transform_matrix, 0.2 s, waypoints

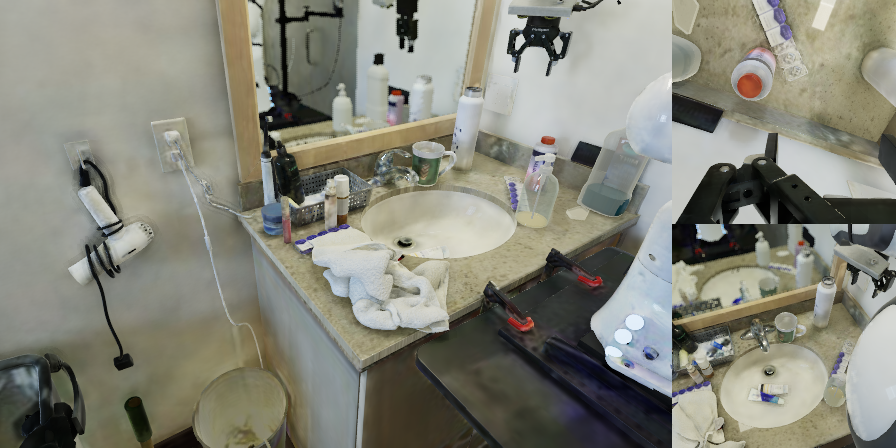R 534 -386 312, 2 -9 -100, 95 32 -1, 75. Camera -100 629 505, 72 -46 -52, -54 -84 1
matrix: -0.324 0.946 0.019 0.534 0.942 0.324 -0.091 -0.386 -0.093 -0.011 -0.996 0.312; gripper: 0.075

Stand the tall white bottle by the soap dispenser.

matrix: -0.363 0.932 0.005 0.575 0.930 0.362 -0.056 -0.375 -0.054 -0.015 -0.998 0.315
